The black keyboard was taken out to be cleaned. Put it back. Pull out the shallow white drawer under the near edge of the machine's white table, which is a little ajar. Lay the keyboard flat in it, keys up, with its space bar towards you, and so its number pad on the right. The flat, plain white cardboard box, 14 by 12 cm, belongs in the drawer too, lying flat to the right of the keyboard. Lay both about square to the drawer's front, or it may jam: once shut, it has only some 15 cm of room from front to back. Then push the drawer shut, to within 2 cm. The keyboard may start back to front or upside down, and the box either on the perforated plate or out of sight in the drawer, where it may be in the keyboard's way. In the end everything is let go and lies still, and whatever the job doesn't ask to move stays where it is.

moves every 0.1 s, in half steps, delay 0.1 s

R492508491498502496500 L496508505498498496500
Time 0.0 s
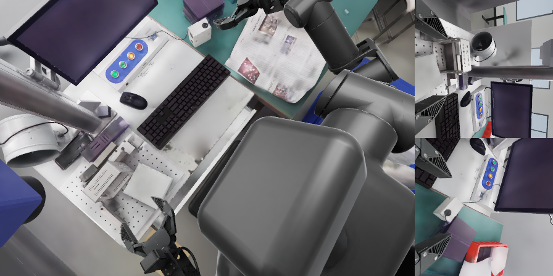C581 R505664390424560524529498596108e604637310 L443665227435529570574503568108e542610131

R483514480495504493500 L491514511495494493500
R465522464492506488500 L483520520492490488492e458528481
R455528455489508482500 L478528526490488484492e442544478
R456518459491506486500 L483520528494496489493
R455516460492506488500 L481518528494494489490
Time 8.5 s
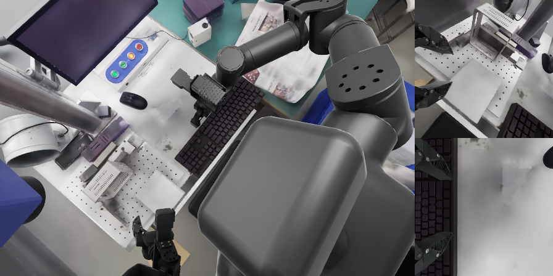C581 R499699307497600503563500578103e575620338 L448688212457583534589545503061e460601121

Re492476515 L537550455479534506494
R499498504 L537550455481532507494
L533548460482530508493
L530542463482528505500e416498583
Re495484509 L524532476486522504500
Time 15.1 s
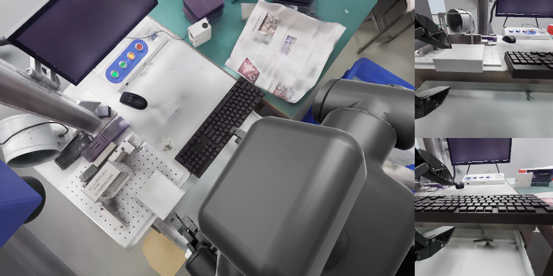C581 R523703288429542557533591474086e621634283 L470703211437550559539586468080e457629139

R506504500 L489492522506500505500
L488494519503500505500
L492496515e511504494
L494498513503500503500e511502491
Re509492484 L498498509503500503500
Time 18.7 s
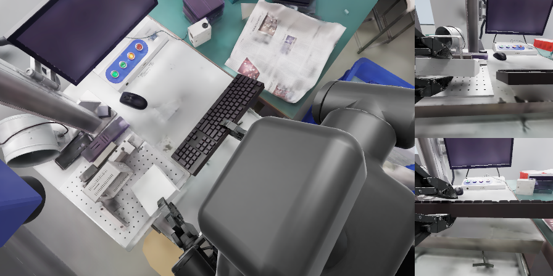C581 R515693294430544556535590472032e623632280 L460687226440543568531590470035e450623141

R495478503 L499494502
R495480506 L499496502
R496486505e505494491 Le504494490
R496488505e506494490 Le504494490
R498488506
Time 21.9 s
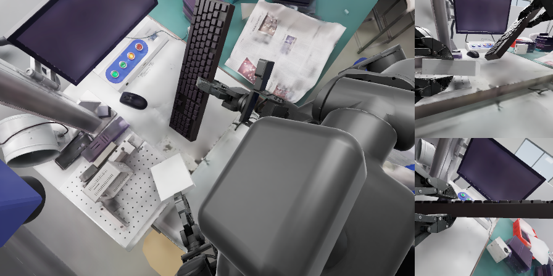C581 R496658322428539558564570532032e618626307 L474686231464542583521591463035e440620152

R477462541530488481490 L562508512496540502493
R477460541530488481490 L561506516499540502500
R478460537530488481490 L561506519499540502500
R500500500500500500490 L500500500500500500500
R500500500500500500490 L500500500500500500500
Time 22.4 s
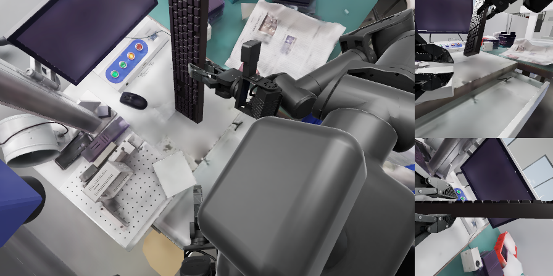C581 R489649331427535558568548556032e613617322 L490686237493542591507591459020e432620170

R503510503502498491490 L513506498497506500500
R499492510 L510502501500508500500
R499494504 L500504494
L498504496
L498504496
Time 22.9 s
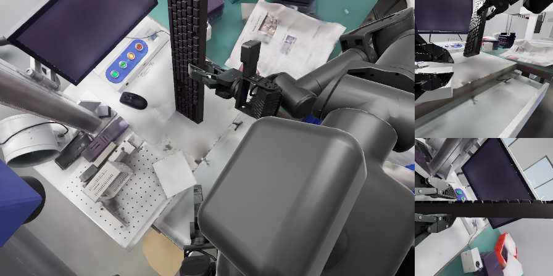C581 R490650331427536558568546558032e613616323 L491686237494541591507591459020e432620170

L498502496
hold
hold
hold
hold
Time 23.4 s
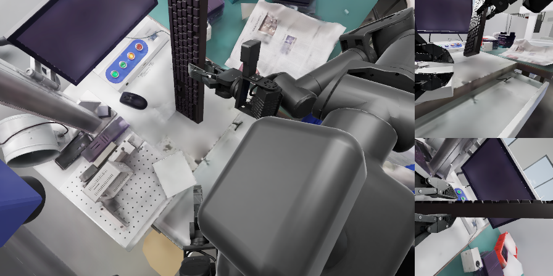C581 R490650331427537558568546557032e613616323 L490686237495542591507591459020e432620170

R500498503504498498490 L498504499499496502507
R499496504508496494490 L497508497499492502507
R495490509518492486490 L494518495500486500524
R491484511523490483490 L491526492499482502521
R488478514526488480490 L489530491497478500533
R490478515527486478490 L488532492497476500523
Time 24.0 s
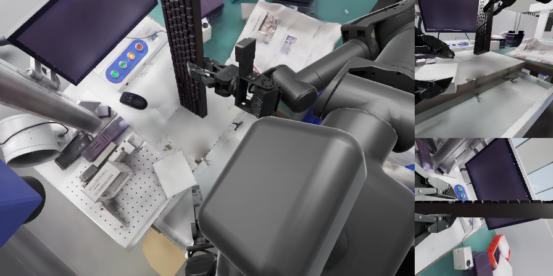C581 R489648333428537558569531565032e611612327 L489690236484542589510591459045e437625164

R488476516530486478490 L484536500499478502526
R490478515530486478490 L482538505499480502516
R492482512528486477490 L481538510500482500517
R495486509527486476490 L481536510500482500511e538524475
R499494504525484474490 L486526507499488502509e530518481
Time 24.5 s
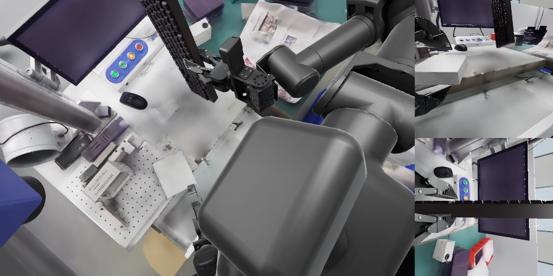C581 R487645336428538558564503577032e608603333 L485697236470543585516590461075e446632158

R503496503522484474490 L493520502497492500505
R506500500522484474490 L496510502
R504500498525484474490 L499504502
R503504497524484473490
R503504497520486475490
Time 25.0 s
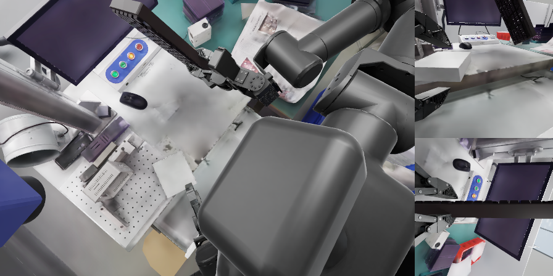C581 R488646335430545555546469583032e605598336 L482701238464543583518590461084e450635155

R501506490517484475490
R502512483517482475490
R499516477515482474490
R500524473512482471490
R497522473513480474490 Le508500488
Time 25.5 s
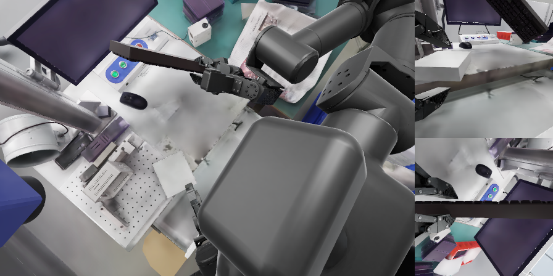C581 R489652330434556551521449583032e599607337 L482701238464543583518590461084e450635155

R497522476513480474490 Le508500488
R498526475512480471490 L501502496
R497524473512480471490
R497524479511478472490
R501524487510478471490
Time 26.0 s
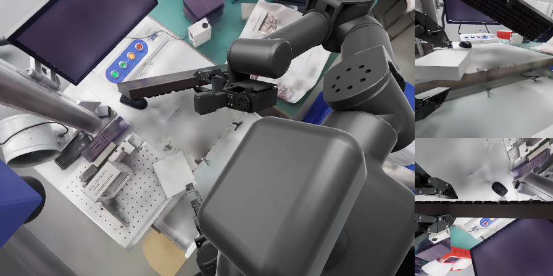C581 R490659322442568545491440579032e583616339 L483702237464543583518590461084e451635154

R507520498508476473490e454444531
R506516508507476474490
R509518508504476471490
R507520504502476470490
R506518505503476473490e467440519 Le506498487
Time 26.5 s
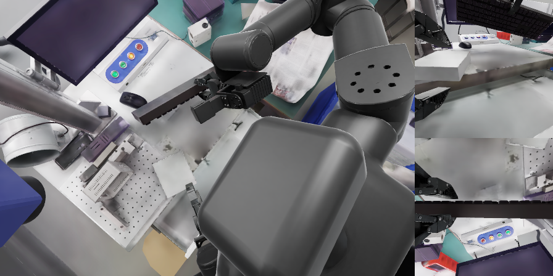C581 R492665319452581535459444572032e572607344 L483701238464543583518590461084e451635154

R506514508503478479490 Le508498485
R505502512505484486490 L501502496
R508504509505486486490
R508510507505486483490
R506508505503486484490
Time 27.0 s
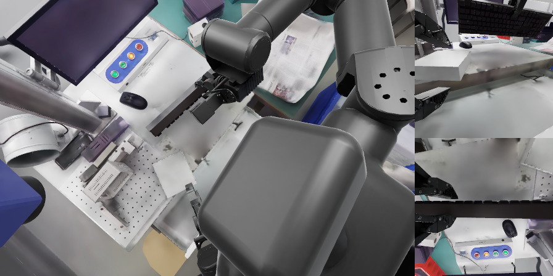C581 R494669319462588527438454564032e566595348 L483702237464543583518590461084e452635152

R505506507502488489490
R505506507504490490490
R506504505502496494490
R503502505 Le506498490
R503500505 Le506498490
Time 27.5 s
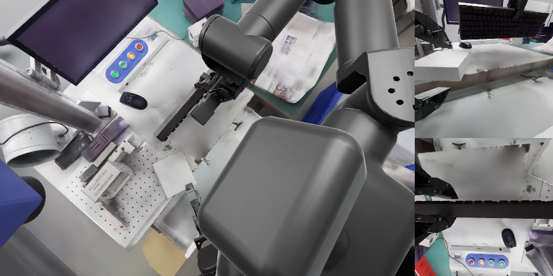C581 R495671319467591525429459558032e562589348 L483701238464543583518590461084e452635152

R506502505 L501504496
R505502507
R505502507
R505502504
hold
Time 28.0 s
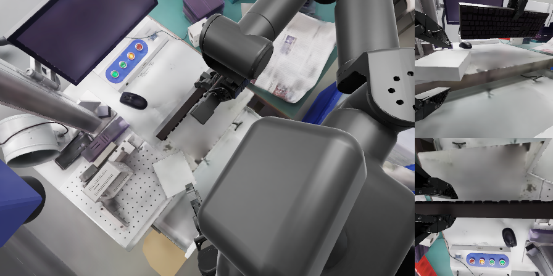C581 R495671320467591526430458558032e563589348 L483701237464543583518590461084e453635151

hold
hold
hold
L498502506
L495504512
L490508523
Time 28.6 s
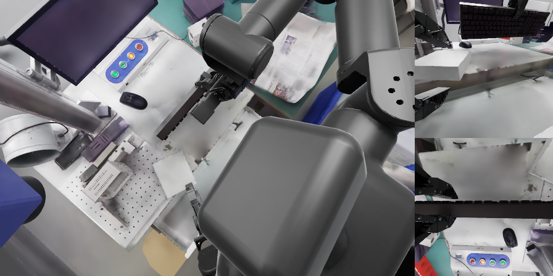C581 R495671320468591526430459558032e563589348 L483702238464543583518590461084e453635151

L485512532501498498500
L483512538
L481512539
L486500531502500501493e502504504
L490488520502500501493e503500497
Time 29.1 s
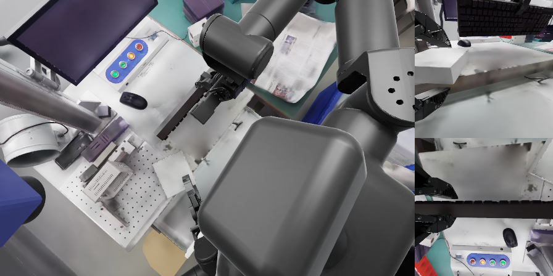C581 R495671320468591526430459558032e563589348 L480705245464544583519590461084e452636155

L497476503501498498479
L500462497501498498482
L501456498500500500470
L503458500500500500478
L500466503503500500473
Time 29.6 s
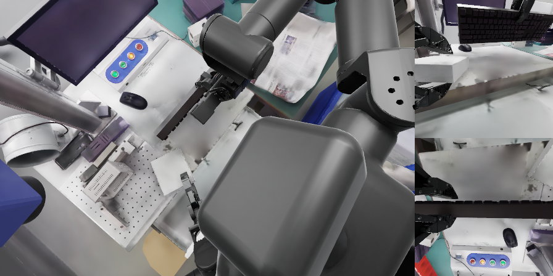C581 R495671320468591526430459558032e563589348 L478698246463543582519590461054e451635154

L500476503501502498482
L499484502500502500481
L499488502502502501487e506498487
L503482503500504500485e499490486
L504474498499508502485
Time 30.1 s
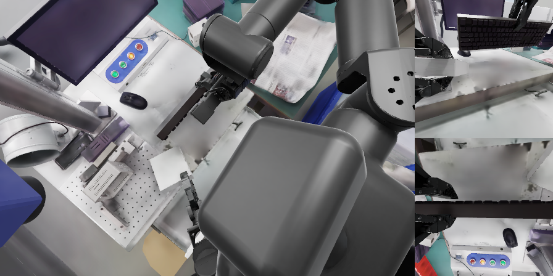C581 R495671320468591526430459558032e563589348 L478693247464542583519591462035e450634154

L503466505502510501485
L500470506500508500490
L500482503e496488489
L499490502e505496486
hold
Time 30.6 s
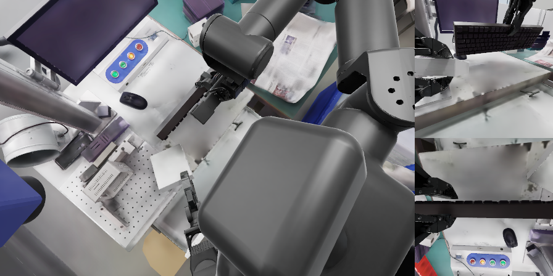C581 R495671320468591526430459558032e563589348 L479687248470543585516590460035e446630153

hold
L499496504
L499496504
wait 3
L508498499502504501490
L517498499502510501490
L538502496500520500490
L549502493500528500490e489470479
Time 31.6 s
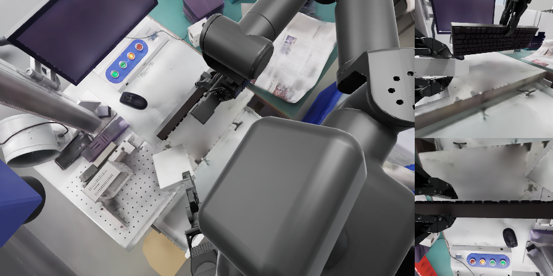C581 R495671320468591526430459558032e563589348 L482686248474542587514591460035e445628153

L557504489498532499490e487464475
L556506485497534500490
L559502491499534502490
L556502491499534502490
L560504489499534502490
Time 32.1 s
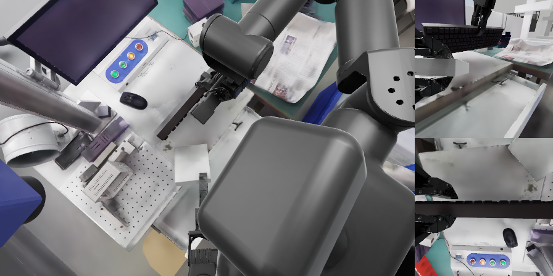C581 R495671320468591526430459558032e563589348 L497686246500542591503591458035e441621151

L556502491499534502490
L562506496499534502490
L561506506502534501490
L564514519500532500490
L560520529499528502490
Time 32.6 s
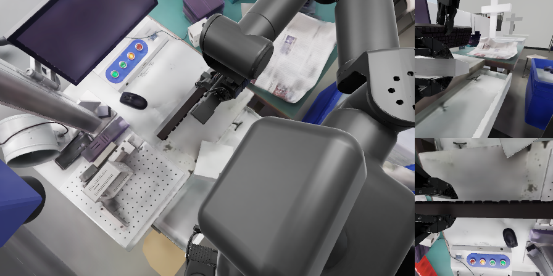C581 R495671320468591526430459558032e563589348 L512687246525542587491591459035e436618156

L544514526502520501490
L544514528500518500490
L552522532500522500490
L549516532503520500490
L547520534500520500490
